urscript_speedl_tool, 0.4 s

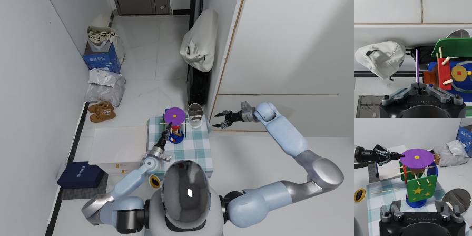R 210 963 590, -73 64 22, 29 0 96, 69. L -56 1027 614, 37 -2 93, 0 100 2, 3. Camera 1327, -1 84 54, 100 2 0

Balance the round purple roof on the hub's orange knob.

speedl(in_tool([0.000, 0.000, 0.000, 0.00, 0.00, 0.00]), a=5) # right
rq_move(83) # right
speedl(in_tool([0.000, 0.005, -0.002, 0.00, -0.01, -0.01]), a=5) # left
rq_move(255) # left
